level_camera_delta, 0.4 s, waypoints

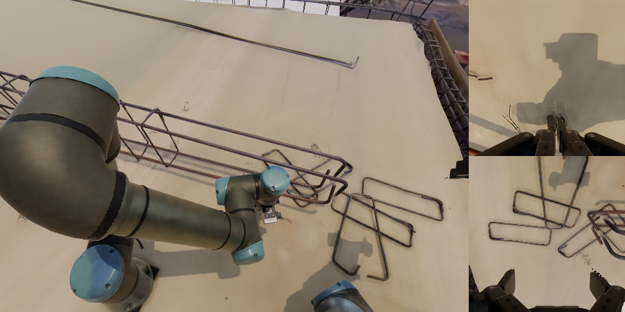R 498 382 239, 12 88 46, -96 -1 27, 87. L 94 782 365, -4 98 21, -99 -1 -15, 6. Camera 800, 0 79 62, 100 0 0

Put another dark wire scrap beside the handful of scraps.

L501476501500500499494
